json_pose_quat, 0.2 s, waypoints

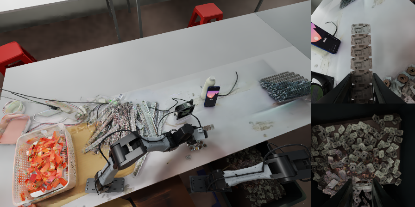R 51 -689 -66, 5 -16 -99, -98 -19 -2, 29. L 267 -238 95, 45 -76 -46, -87 -25 -43, 30. Camera -88 4 974, 53 0 -85, -1 -100 -1
{"right": {"position": [0.051, -0.689, -0.066], "rotation": [0.048, 0.768, -0.634, 0.071], "gripper": 0.029}, "left": {"position": [0.267, -0.238, 0.095], "rotation": [0.135, 0.611, -0.598, 0.500], "gripper": 0.030}}

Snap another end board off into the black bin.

{"right": {"position": [0.043, -0.712, -0.105], "rotation": [0.075, 0.767, -0.631, 0.088], "gripper": 0.000}, "left": {"position": [0.267, -0.237, 0.095], "rotation": [0.134, 0.612, -0.599, 0.499], "gripper": 0.000}}
